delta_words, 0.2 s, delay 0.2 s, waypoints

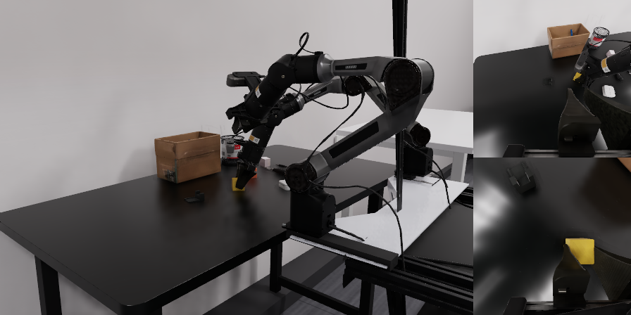R 11 374 1214, -38 92 -3, -8 0 100, 31. L 12 175 1046, -42 66 62, 83 0 56, 24. Camera 392, 0 24 97, 100 -1 0

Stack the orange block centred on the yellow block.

R right 1 tipaway 0 open 21 L right 0 tipaway 0 open 1
